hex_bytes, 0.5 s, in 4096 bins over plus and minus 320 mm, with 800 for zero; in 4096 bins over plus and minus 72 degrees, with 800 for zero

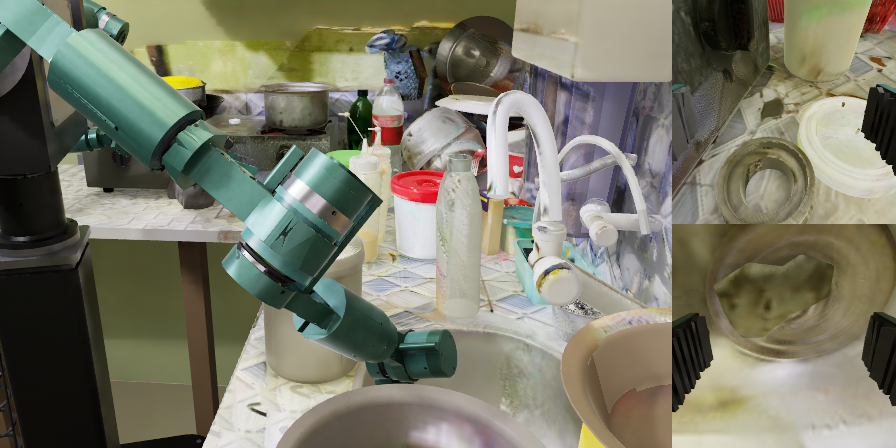R 177 658 628, 41 91 10, 0 -11 99, 73. L -223 383 1470, 90 38 21, 23 -1 -97, 80. Camera 503, 0 35 94, 100 0 0

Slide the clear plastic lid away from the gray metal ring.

73391D7237847FF8E5197800800800800800800000
